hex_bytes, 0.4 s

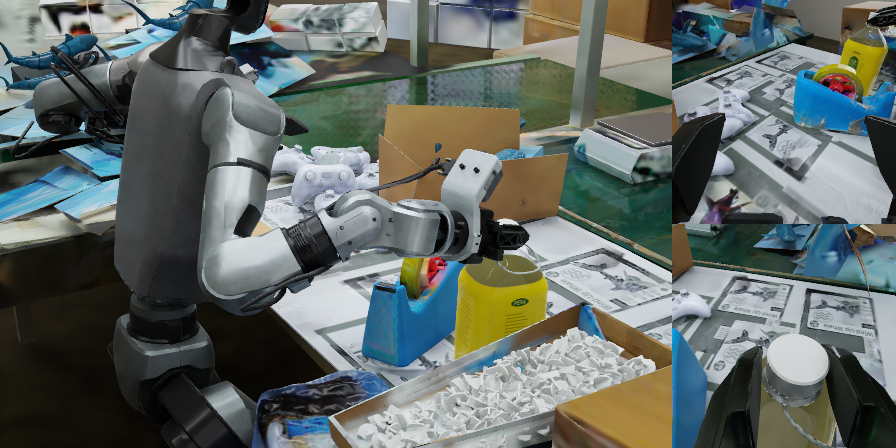R 198 448 1009, 71 30 63, 67 -2 -74, 33. L -71 438 1335, 91 10 -41, -41 0 -91, 82. Camera 642, 0 40 92, 100 0 0

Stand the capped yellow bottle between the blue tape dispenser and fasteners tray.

81C8048027F28147DE339800800800800800800002
